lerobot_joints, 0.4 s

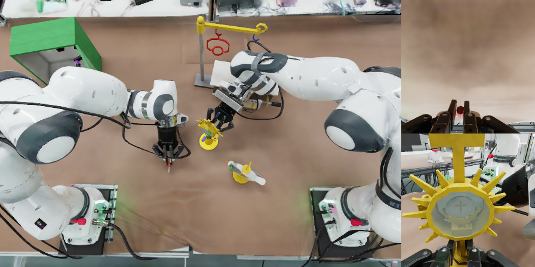R joints 48 37 -10 -106 72 98 -144, 282 11 112, -71 59 -37, 64 77 0, 17. L joints -40 24 -5 -130 -33 113 -19, 168 183 50, -73 2 -69, -3 -100 1, 11. Camera -38 26 1051, 32 2 -95, 0 -100 -2
{"right_j1.pos": 47.9, "right_j2.pos": 37.3, "right_j3.pos": -9.7, "right_j4.pos": -106.2, "right_j5.pos": 71.8, "right_j6.pos": 98.2, "right_j7.pos": -144.4, "right_grip.pos": 20, "left_j1.pos": -39.6, "left_j2.pos": 23.7, "left_j3.pos": -4.9, "left_j4.pos": -129.9, "left_j5.pos": -32.9, "left_j6.pos": 112.9, "left_j7.pos": -19.0, "left_grip.pos": 13}

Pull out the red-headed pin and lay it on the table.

{"right_j1.pos": 47.9, "right_j2.pos": 37.3, "right_j3.pos": -9.7, "right_j4.pos": -106.2, "right_j5.pos": 71.8, "right_j6.pos": 98.2, "right_j7.pos": -144.4, "right_grip.pos": 0, "left_j1.pos": -39.6, "left_j2.pos": 25.6, "left_j3.pos": -4.7, "left_j4.pos": -130.2, "left_j5.pos": -33.2, "left_j6.pos": 115.8, "left_j7.pos": -18.6, "left_grip.pos": 0}
